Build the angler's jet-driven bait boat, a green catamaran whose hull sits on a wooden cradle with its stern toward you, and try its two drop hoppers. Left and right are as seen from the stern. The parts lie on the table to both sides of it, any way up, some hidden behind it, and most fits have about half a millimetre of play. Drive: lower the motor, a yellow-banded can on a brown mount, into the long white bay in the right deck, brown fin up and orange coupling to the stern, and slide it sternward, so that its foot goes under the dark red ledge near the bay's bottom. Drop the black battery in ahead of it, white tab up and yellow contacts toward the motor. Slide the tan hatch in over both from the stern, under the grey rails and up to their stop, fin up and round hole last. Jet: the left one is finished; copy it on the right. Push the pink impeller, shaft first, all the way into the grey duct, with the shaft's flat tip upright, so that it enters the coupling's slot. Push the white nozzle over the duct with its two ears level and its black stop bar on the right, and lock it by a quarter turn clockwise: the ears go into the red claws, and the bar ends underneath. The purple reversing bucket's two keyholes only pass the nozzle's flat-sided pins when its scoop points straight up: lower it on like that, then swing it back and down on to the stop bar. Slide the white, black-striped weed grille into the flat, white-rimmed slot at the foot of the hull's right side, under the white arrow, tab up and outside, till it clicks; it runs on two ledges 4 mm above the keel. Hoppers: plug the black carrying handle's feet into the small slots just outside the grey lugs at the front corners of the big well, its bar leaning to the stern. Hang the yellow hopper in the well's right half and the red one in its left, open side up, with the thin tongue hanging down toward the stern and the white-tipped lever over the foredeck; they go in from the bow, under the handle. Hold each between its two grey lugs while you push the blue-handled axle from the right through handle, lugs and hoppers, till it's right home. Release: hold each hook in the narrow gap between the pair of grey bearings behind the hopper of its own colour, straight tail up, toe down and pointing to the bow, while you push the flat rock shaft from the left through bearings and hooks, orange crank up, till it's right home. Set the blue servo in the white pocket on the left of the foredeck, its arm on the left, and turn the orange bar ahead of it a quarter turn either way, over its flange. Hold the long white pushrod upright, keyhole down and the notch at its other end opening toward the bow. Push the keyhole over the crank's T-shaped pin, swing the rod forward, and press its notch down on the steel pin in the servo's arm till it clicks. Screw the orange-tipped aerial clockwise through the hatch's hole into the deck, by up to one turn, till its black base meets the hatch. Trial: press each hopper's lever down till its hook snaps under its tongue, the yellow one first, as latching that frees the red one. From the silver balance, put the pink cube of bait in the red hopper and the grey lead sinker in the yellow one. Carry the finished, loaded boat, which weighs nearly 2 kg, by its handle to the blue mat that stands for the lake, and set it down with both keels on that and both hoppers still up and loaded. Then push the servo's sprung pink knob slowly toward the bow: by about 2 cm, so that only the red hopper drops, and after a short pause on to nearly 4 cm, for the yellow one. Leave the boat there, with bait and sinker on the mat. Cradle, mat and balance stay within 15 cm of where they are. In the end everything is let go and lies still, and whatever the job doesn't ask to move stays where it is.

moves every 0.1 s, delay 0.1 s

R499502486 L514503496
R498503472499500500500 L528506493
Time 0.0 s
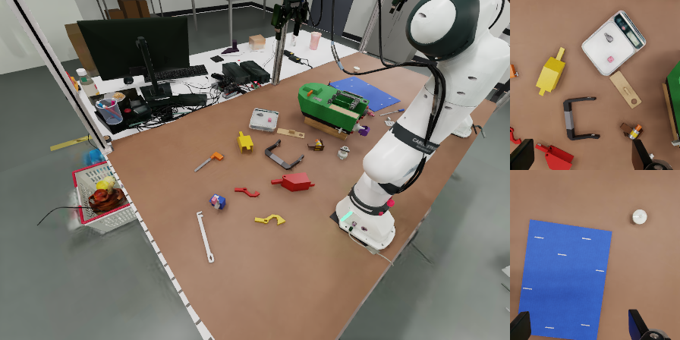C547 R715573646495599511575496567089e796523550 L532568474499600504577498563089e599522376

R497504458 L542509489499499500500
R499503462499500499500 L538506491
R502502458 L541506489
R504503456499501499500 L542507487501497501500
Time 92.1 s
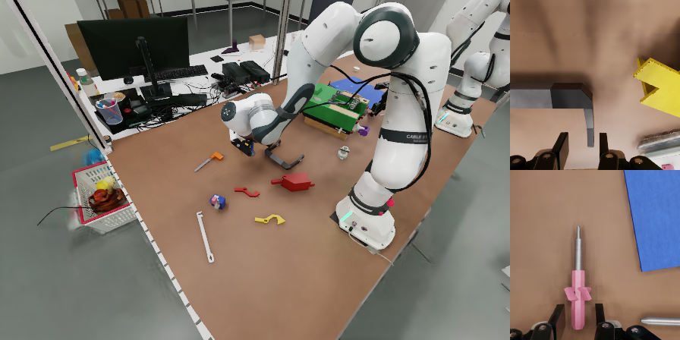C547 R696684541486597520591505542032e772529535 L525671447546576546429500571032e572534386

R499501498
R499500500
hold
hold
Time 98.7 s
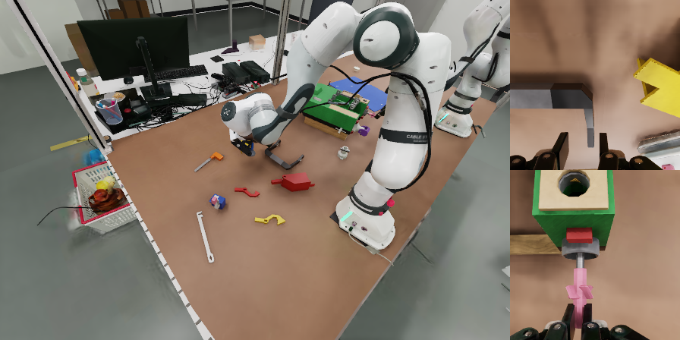C547 R680666508469592523558499581012e778527528 L525671447546576546429500571032e572534386

R494501503
R496501502
R498501500
hold
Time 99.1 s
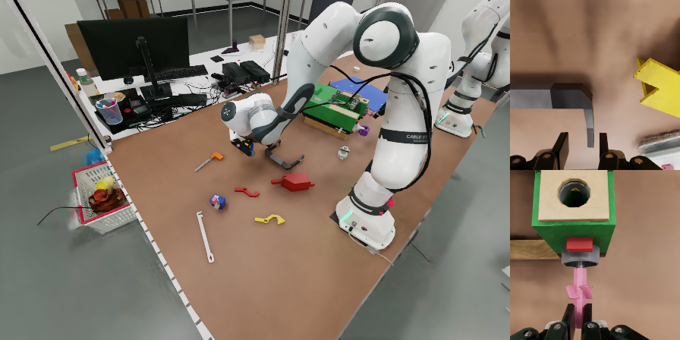C547 R678666509469592523558499581012e777527528 L525671447546576546429500571032e572534386

hold
R497500502
R493499504
R491499506
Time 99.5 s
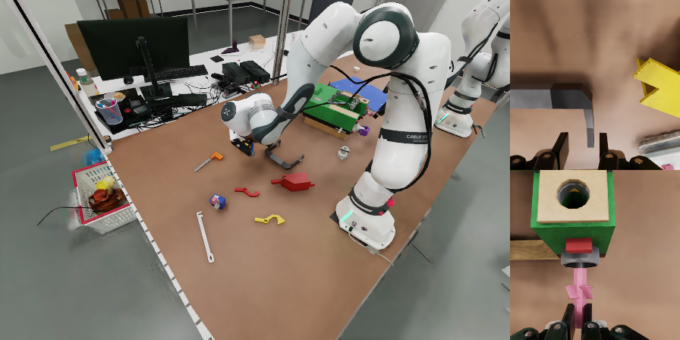C547 R678666510470592523559499581012e777527528 L525671447546576546429500571032e572534387

R489499506
R488498507
R487498507
R489499507
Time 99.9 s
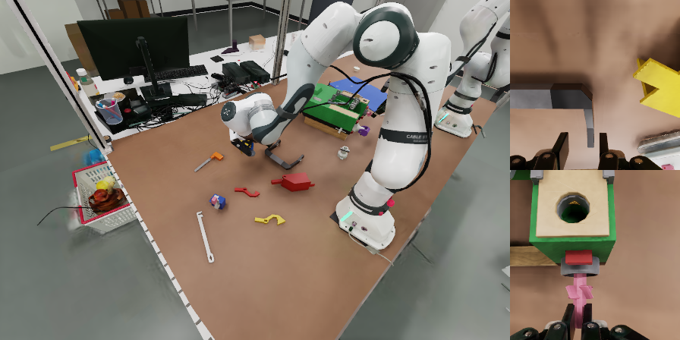C547 R676666512470593523559499581012e776528528 L525671447546576546429500571032e572534387

R489499506
R492500504
R492500505
R492500505
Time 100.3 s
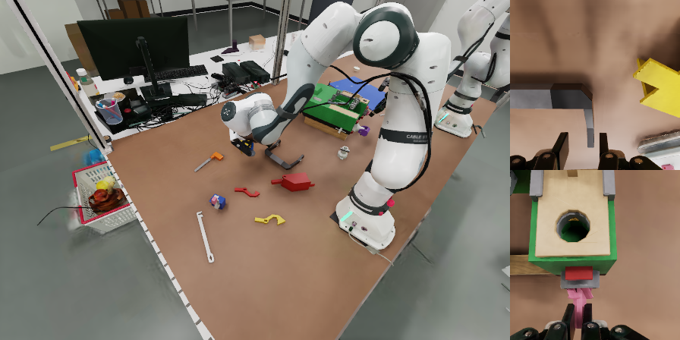C547 R674666513470593523559499581012e774528529 L525671447546576546429500571032e572534387

R492500504
R490500506
R488501508
R488501507
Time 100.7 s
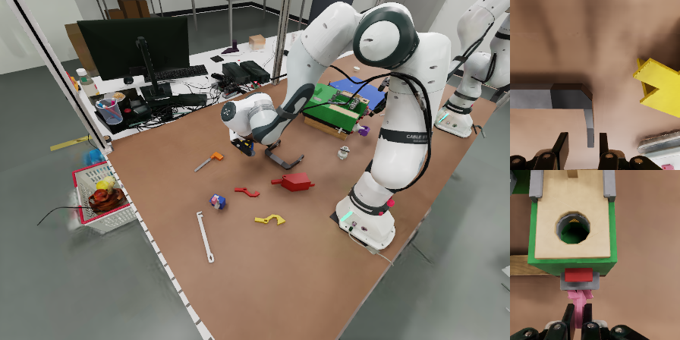C547 R673666514470593523558498581012e774528529 L525671447546576546429500571032e572534387

R490501506
R494501503
R497500501
R498500500
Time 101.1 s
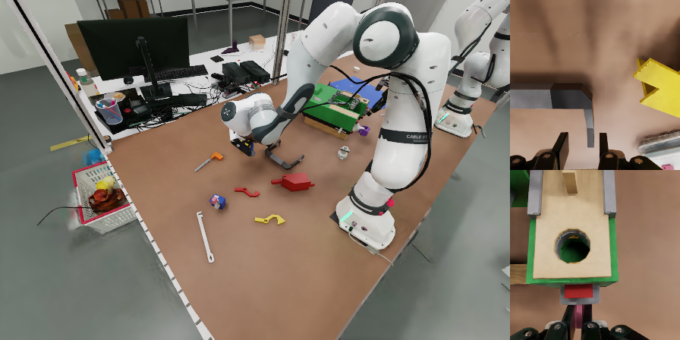C547 R671666515470592523559498581012e773529529 L525671447546576546429500571032e572534387

R498500500
R498500500
R498500500
R498500500
R498500500
R498500500
R498500500
hold
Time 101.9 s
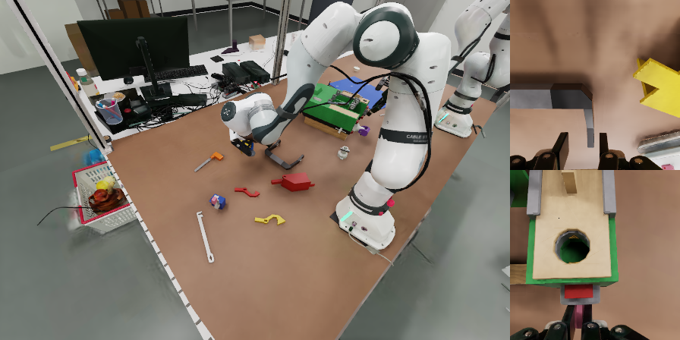C547 R671666515470593523559499581012e773529529 L525671447546576546429500571032e572534387

hold
R498500500499499500515
R498500500499499500515
R498500500499499500515
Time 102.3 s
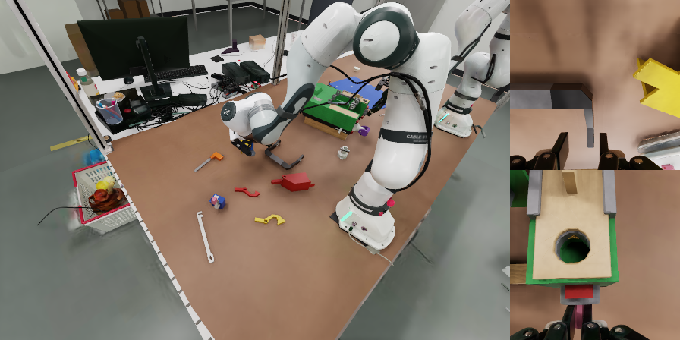C547 R671666515470593522558499581016e773529529 L525671447546576546429500571032e572534387

R500500500500500500506
R501500502
R501500502
R501500502
R501500502
R501500502
R501500502
R501500502
R505487499
R509475496
R512462491501500500540
